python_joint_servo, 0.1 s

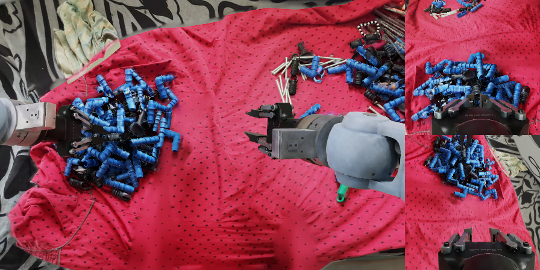R joints 54 49 -103 108 59 -22 -6, 543 -57 165, 46 42 -79, 88 -8 47, 32. L joints 3 -37 33 -74 -15 3 65, 562 212 79, 16 -56 -81, -98 4 -21, 11. Camera 179 44 1107, 34 -2 -94, -5 -100 0
right.servo_j([0.936, 0.855, -1.799, 1.877, 1.022, -0.389, -0.098])
right.gripper.move(0.032)
left.servo_j([0.044, -0.647, 0.582, -1.297, -0.255, 0.055, 1.130])
left.gripper.move(0.011)

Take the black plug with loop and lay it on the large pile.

left.servo_j([0.050, -0.652, 0.585, -1.291, -0.252, 0.050, 1.123])
left.gripper.move(0.000)
